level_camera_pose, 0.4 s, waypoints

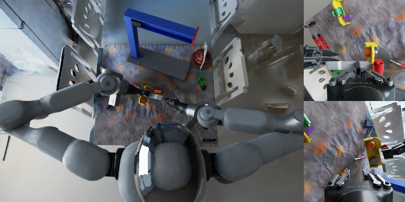R 71 1052 343, -59 66 47, -52 -75 41, 33. L -36 1006 371, 54 83 15, -81 46 37, 10. Camera 1217, -1 95 31, 100 1 0
R518763336441566547448425541033 L491752343554583515419546537010

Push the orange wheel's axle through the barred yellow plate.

R518763336441566547448425541032 L487753340549587508429535561000
